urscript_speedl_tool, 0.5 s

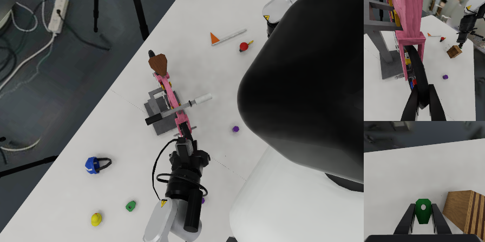R 392 863 373, 32 84 -45, -74 -8 -67, 29. L 33 758 44, 16 48 86, 94 -34 1, 16. Camera 928, 0 99 16, 100 0 0

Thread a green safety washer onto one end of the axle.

speedl(in_tool([0.101, 0.182, -0.052, -0.10, -0.33, -1.36]), a=5) # right
rq_move(255) # right
speedl(in_tool([0.000, 0.000, 0.000, 0.00, 0.00, 0.00]), a=5) # left
rq_move(255) # left
